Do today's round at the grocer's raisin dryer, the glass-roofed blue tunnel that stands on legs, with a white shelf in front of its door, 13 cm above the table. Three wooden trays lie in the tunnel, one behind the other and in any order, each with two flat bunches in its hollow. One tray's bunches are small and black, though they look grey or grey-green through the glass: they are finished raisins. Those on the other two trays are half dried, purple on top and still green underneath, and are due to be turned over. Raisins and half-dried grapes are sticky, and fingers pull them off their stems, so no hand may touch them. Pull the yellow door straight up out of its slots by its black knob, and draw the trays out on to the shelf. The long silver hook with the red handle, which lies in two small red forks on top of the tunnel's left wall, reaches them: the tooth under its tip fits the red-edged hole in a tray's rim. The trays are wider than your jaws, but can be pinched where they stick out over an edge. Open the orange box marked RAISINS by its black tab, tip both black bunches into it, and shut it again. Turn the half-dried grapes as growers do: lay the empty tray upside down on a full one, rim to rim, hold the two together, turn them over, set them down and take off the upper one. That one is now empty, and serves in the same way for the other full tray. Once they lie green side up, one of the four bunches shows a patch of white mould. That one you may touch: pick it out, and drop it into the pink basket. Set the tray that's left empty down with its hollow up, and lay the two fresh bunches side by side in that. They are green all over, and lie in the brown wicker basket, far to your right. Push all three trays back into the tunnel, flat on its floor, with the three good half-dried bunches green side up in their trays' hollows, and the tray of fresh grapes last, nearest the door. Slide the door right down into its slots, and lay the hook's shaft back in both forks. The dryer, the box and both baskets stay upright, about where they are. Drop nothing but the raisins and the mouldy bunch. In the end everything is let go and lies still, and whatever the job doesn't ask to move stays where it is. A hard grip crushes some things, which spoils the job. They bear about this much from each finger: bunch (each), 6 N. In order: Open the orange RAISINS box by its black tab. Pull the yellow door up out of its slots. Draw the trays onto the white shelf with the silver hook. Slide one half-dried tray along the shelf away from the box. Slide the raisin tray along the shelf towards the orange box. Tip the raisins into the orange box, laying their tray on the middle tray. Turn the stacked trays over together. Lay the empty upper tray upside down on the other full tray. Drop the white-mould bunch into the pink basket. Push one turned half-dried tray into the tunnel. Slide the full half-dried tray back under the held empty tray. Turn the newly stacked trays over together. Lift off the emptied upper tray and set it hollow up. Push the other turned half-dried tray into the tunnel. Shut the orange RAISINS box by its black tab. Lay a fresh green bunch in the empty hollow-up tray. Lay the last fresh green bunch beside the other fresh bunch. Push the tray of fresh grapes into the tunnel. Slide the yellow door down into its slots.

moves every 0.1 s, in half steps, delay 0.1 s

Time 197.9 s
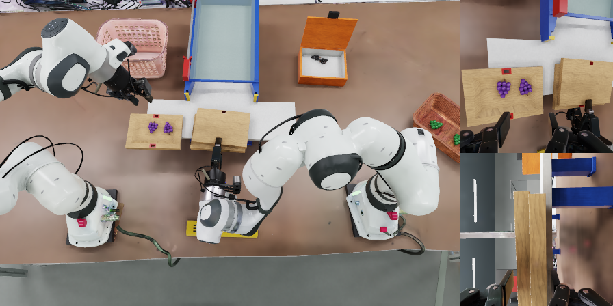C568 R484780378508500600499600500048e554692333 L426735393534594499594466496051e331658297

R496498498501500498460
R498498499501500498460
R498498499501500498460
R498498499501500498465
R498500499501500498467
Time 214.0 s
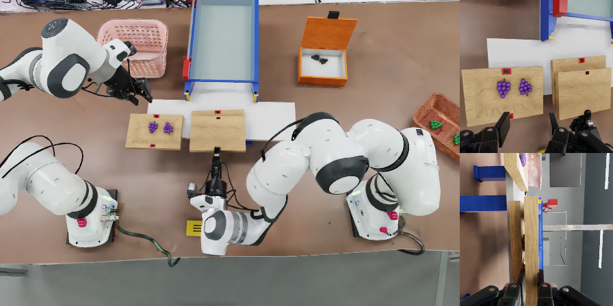C568 R483775368503501600501400501017e556688329 L426735393534594499594466496051e331658297

R535406499
R564424496
R588442493
R606458489500496496490
R615466490
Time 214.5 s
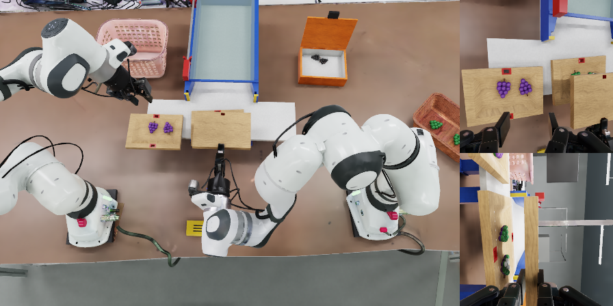C568 R489763366505503600500400503017e561679329 L426735393534594499594466496051e331658297

R615468490
R614466492503494504490
R616464493503494504490
R617462493503494504490
R591466500503496504490
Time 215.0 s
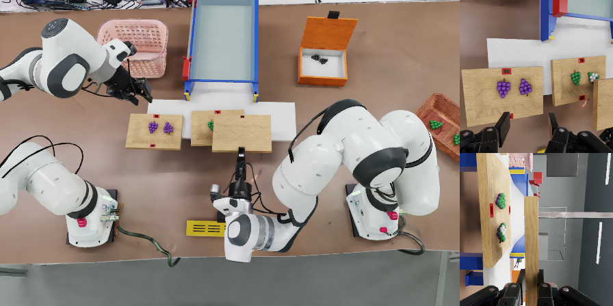C568 R506761362505502600498400502016e569670327 L426735393534594499594466496051e331658297

R591466500502496505490
R594468499502496505490
R605470496500496504490
R585472499500496504490
R585470499500494504490
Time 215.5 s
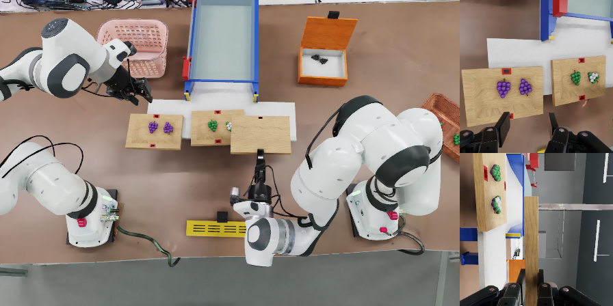C568 R521758359505501600497400501016e576664325 L426735393534594499594466496051e331658297

R590472499500496504490
R595474497499496506490
R580478500499494506490
R570480502499494506490
R560482503499494506490
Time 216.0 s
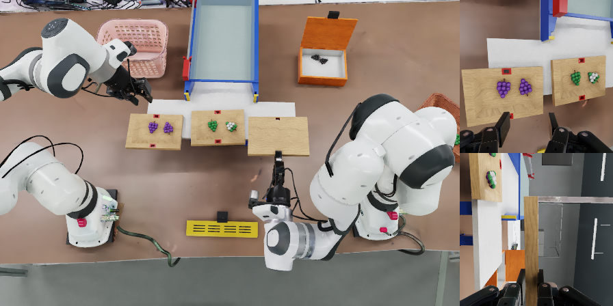C568 R535755356505500600497400500016e584658323 L426735393534594499594466496051e331658297

R555484503499496506490
R549486502497496505490
R542486502497494505490
R535488503496494507490
R531488506498494508490
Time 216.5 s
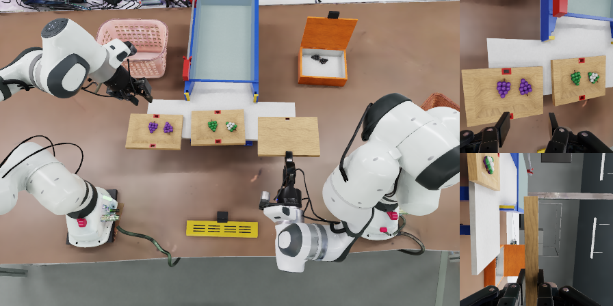C568 R543754355505499600497400500016e589656322 L426735393534594499594466496051e331658297

R529488505498496508490
R529490505499496506490
R530490503497496505490
R526492503497496505490
R520492504497496505490
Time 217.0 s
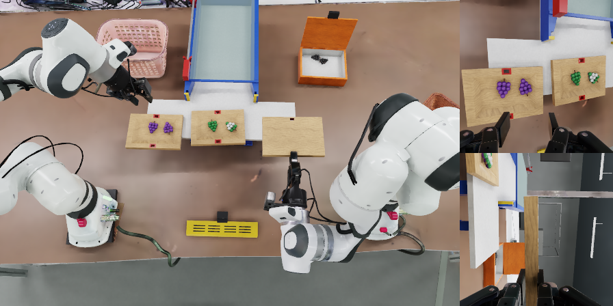C568 R546753354505499600497400499016e592654321 L426735393534594499594466496051e331658297

R515492506499496506490
R511492508499496506490
R511494508497496505490
R511494508497496505490
R510492508497496505490
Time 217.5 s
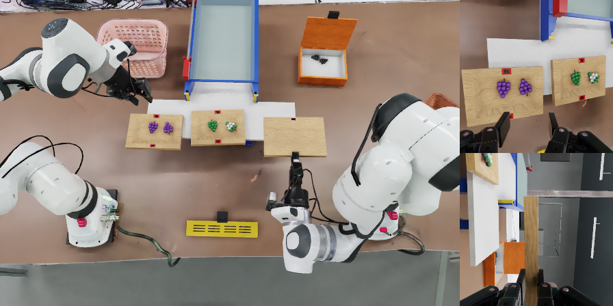C568 R547753354505500600497400500017e594654320 L426735393534594499594466496051e331658297

R508492507
R504494505
hold
hold
R497504501
